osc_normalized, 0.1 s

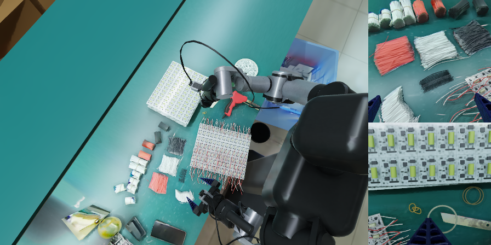R 416 -189 102, 25 0 -97, 2 -100 0, 1. L 256 225 132, 83 -10 -55, -13 -99 -1, 103. Camera 314 228 1143, 13 -24 -96, -87 -49 0

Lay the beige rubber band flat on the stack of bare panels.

[0.054, -0.006, 0.013, 0.000, 0.000, 0.000, 1.00, 0.000, 0.000, 0.000, 0.000, 0.000, 0.000, -1.00]
